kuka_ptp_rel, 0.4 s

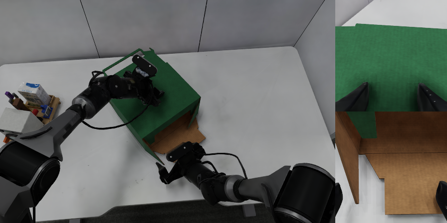R joints 54 104 -29 31 -30 -16, 259 -41 46, 62 44 -64, 57 -82 -1, 98. L joints -25 118 -90 -31 30 45, 454 4 137, 42 -52 -74, -77 -63 0, 50. Camera 12 -15 845, 45 -2 -89, -5 -100 0

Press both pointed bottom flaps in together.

R: PTP_REL {A1 -8.73, A2 0.40, A3 -0.69, A4 -12.63, A5 1.36, A6 5.23}
R: GRIP(99.2)
L: PTP_REL {A1 0.09, A2 0.19, A3 -0.39, A4 -0.17, A5 0.34, A6 0.37}
L: GRIP(50.0)
